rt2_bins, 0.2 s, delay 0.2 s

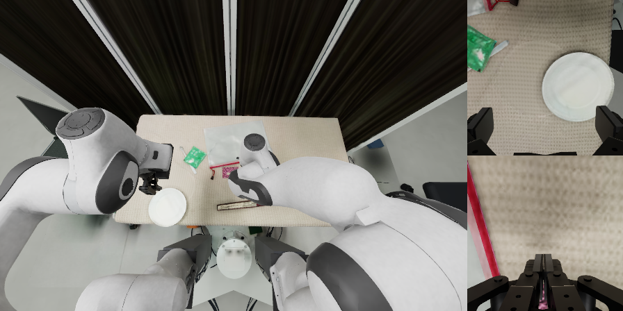R 437 -51 49, 1 0 -100, -100 -2 -1, 1. L 333 257 307, 0 1 -100, -100 -1 0, 85. Camera 197 10 866, 36 1 -93, 3 -100 0

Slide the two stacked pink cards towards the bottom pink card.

0 127 140 128 128 128 128 254 128 128 128 128 128 128 0
